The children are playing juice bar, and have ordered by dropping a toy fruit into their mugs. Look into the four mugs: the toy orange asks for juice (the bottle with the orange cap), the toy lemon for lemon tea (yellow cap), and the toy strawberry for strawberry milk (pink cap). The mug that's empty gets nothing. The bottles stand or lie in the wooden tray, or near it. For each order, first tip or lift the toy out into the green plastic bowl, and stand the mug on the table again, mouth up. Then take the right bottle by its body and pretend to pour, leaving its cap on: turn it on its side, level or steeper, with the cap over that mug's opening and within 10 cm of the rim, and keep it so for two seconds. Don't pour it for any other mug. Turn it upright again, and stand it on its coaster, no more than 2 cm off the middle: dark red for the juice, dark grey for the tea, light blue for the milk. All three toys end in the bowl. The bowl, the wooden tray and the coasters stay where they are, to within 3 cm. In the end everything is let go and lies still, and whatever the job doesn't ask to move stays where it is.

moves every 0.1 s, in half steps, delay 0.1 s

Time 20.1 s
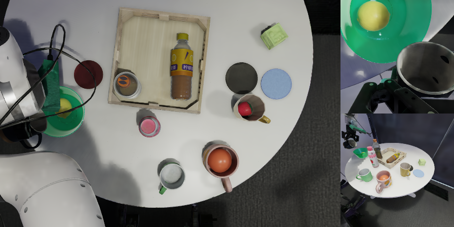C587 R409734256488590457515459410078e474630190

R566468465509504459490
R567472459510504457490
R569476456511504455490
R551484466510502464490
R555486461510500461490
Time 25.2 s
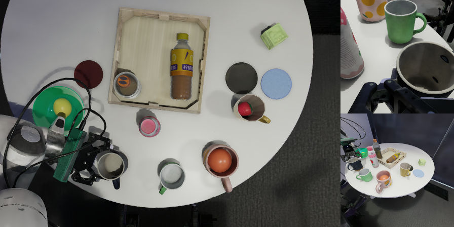C587 R465753226579553469464500407081e456628182

R499502497499500502506
hold
R497502498
R497502498
R497502498
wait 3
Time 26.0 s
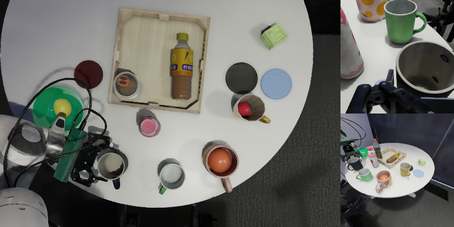C587 R465753226579553469463500407088e456628183

R482488506
R465476511
R451458519500502500500
R443442521498506499500
R454428514501516498500
R467420508501526498500
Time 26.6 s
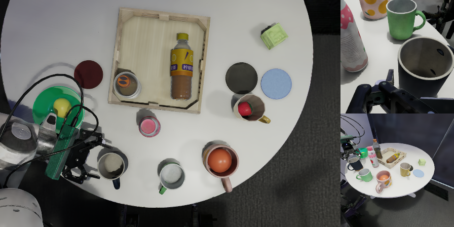C587 R459749229578555469463501407088e456628182

R499428497503538499500
R524436487504548500500
R546446482509556501500
R557452476510560499500
R556452473512560500500
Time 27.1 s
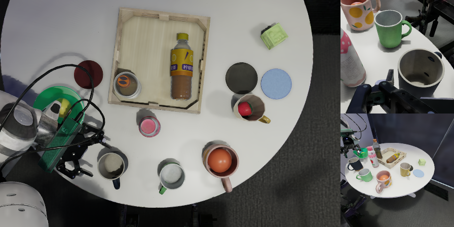C587 R460741230568558454443502418088e460626183

R553452467513560498500
R549452462514558497500
R546454460514558497500
R543456461514558497500
R541460464514556497500
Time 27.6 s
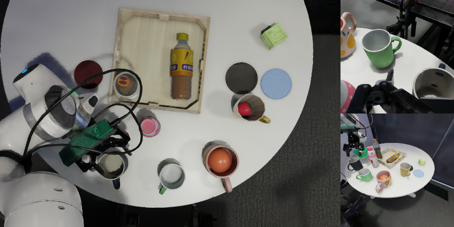C587 R470736228547561437417506444088e470620184

R540466466517556496500
R539468467517554496500
R537470466517556496500
R537470466517556496500
R537470466517558496500
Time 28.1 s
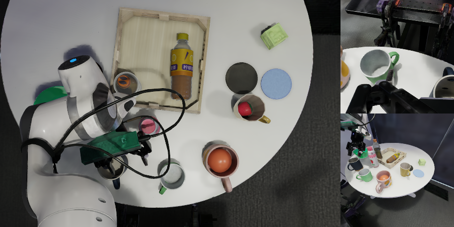C587 R479732225526566430404510474088e478613181

R539470467517558496500
R536474468518560494500
R536478468516560493500
R533484469516560493500
R532488468515558495500
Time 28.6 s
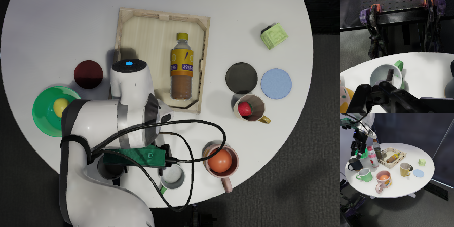C587 R487730222503572431401513509088e486607176

R530492469515558495500
R530494469515560495500
R517492475510544495500
R515490476509542496500
R510490480509538496500
